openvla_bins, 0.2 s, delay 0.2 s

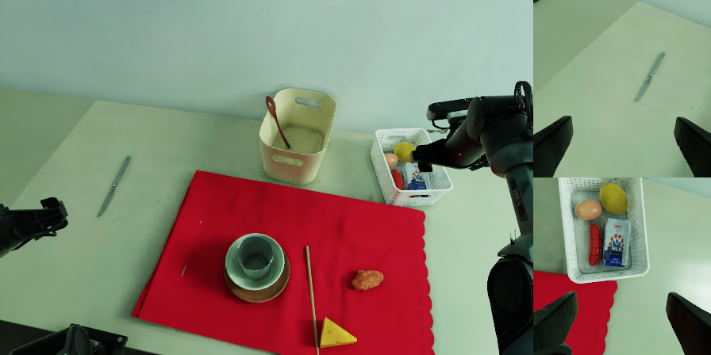R 375 -28 627, 23 28 93, 97 -8 -22, 85. L -428 72 540, -29 -15 95, 92 -32 23, 99. Camera 694, 0 -60 -80

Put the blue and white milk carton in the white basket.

128 128 128 128 128 128 220 128 128 128 128 128 128 255
